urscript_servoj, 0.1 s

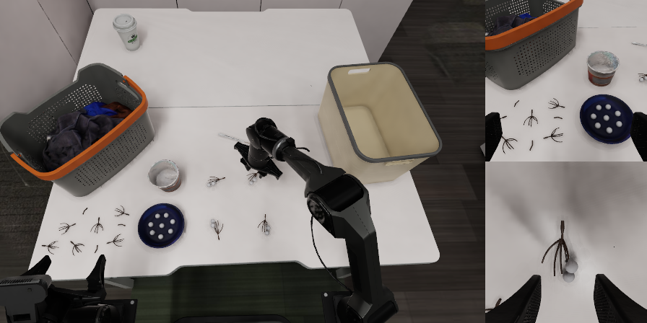R joints 29 132 -103 -2 66 70, 401 -85 62, 1 0 -100, -65 -76 -1, 39. L joints 1 -1 -28 -2 63 3, 104 305 268, 88 0 -47, -1 -100 -2, 100. Camera -2 -2 866, 48 -5 -88, -3 -100 3
servoj([0.5074, 2.2973, -1.7891, -0.0411, 1.1498, 1.2205]) # right
rq_move(155) # right
servoj([0.0213, -0.0226, -0.4934, -0.0262, 1.0982, 0.0538]) # left
rq_move(0) # left

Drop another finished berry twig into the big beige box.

servoj([0.5271, 2.3303, -1.8032, -0.0375, 1.1551, 1.2224]) # right
rq_move(152) # right
